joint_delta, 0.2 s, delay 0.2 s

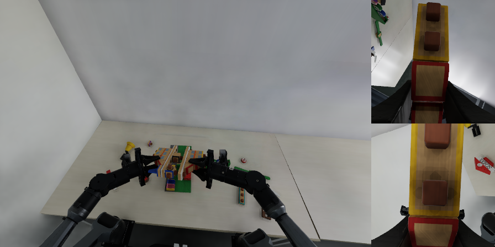R joints 26 60 -47 79 45 23, 195 -25 371, 30 93 -24, -42 -10 -90, 31. L joints -14 45 -35 -78 37 -35, 205 123 350, 57 -80 -20, 44 9 89, 31. Camera -93 -7 906, 69 4 -72, 10 -99 3

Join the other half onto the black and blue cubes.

R498505500498501504469 L500500500500500500469
